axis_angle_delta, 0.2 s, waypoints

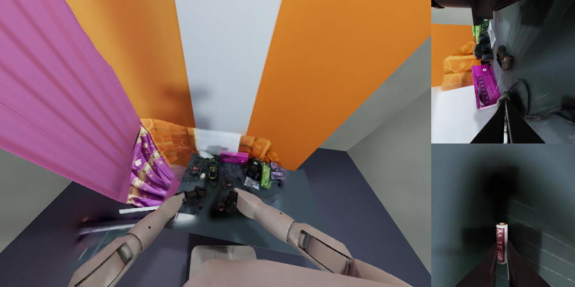R 389 -1 14, -13 30 -94, 96 29 -4, 12. L 492 128 89, 41 -83 -39, -18 34 -92, 2. Base. Camera 159 61 994, 66 0 -75, 0 -100 0

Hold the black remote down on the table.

right position: 0.5 0.2 0.2; rotation: 0.32 -0.90 -0.30 1.4; gripper: 0.5
left position: 0.0 0.0 0.0; rotation: 0.29 0.64 0.72 0.1; gripper: 0.3
base: 0.0 0.0 0.0
